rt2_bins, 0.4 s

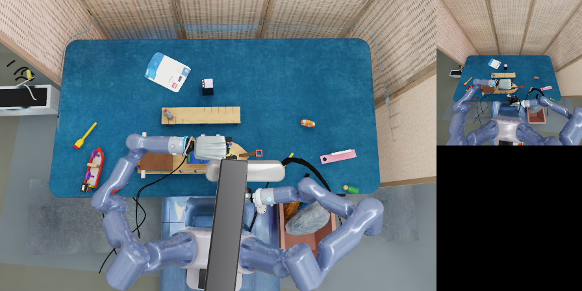R 253 -31 133, 77 25 -58, -54 74 -40, 20, tips -33 85 130, -31 128 130, -28 83 92, -42 84 79, -72 98 93. L 328 -5 288, -13 -50 -86, -13 -85 51, 28, tips 17 82 124, 14 132 126, 15 85 84, 29 85 71, 58 99 87. Camera 167 9 1422, 17 1 -99, 6 -100 0

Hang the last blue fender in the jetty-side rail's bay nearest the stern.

0 143 95 136 68 133 194 255 128 128 128 128 128 128 128 128 128 128 128 128 128 128 128 73 124 127 98 107 114 165 128 127 128 128 128 128 128 128 128 128 128 128 128 128 128
